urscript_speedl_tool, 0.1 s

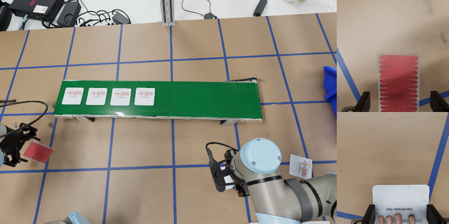R 177 775 100, 0 100 0, -24 0 97, 71. L -550 769 198, 0 100 0, 34 0 94, 79. Camera 811, -5 91 40, 100 5 0

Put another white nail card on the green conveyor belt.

speedl(in_tool([0.017, 0.101, -0.038, 0.03, 0.01, -0.37]), a=5) # right
rq_move(75) # right
speedl(in_tool([0.000, 0.000, 0.000, 0.00, 0.00, 0.00]), a=5) # left
rq_move(25) # left
